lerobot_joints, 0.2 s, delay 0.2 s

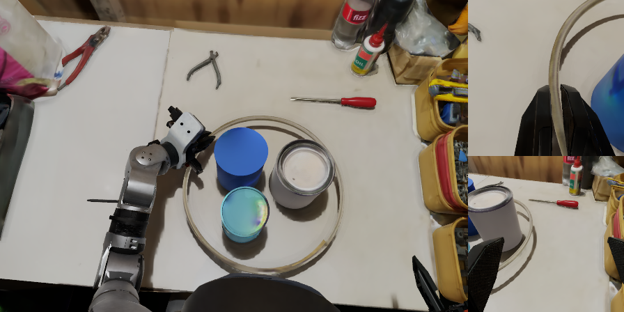R joints 21 -19 -68 -37 31 42 73, 169 -275 201, 89 38 -25, 38 -92 -3, 82. L joints -26 24 2 7 1 34 -46, 363 121 54, 64 -55 -54, -65 -76 1, 7. Camera 98 29 732, 32 5 -95, 16 -99 0
{"right_j1.pos": 21.2, "right_j2.pos": -18.7, "right_j3.pos": -68.1, "right_j4.pos": -37.0, "right_j5.pos": 30.5, "right_j6.pos": 42.2, "right_j7.pos": 73.3, "right_grip.pos": 100, "left_j1.pos": -26.1, "left_j2.pos": 23.8, "left_j3.pos": 1.5, "left_j4.pos": 7.0, "left_j5.pos": 1.3, "left_j6.pos": 34.0, "left_j7.pos": -46.5, "left_grip.pos": 9}

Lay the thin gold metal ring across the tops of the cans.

{"right_j1.pos": 21.2, "right_j2.pos": -18.7, "right_j3.pos": -68.1, "right_j4.pos": -37.0, "right_j5.pos": 30.5, "right_j6.pos": 42.2, "right_j7.pos": 73.3, "right_grip.pos": 100, "left_j1.pos": -27.9, "left_j2.pos": 26.1, "left_j3.pos": 2.7, "left_j4.pos": -3.5, "left_j5.pos": 0.5, "left_j6.pos": 46.4, "left_j7.pos": -48.3, "left_grip.pos": 0}
